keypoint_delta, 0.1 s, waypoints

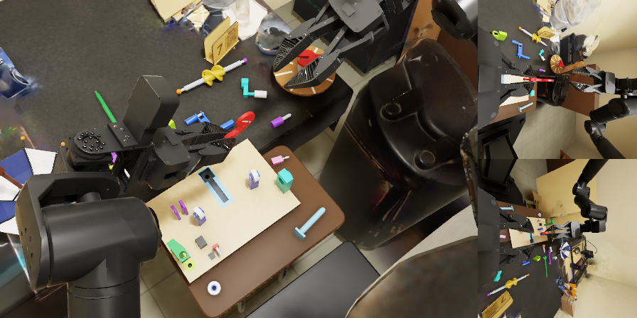R 73 499 380, -74 55 -38, -45 1 90, 32. L -18 564 300, 67 56 48, 58 0 -81, 8. Camera 787, 0 91 42, 100 0 0

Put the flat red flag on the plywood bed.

R451502493515488477506487461 L491485518500488512508488500
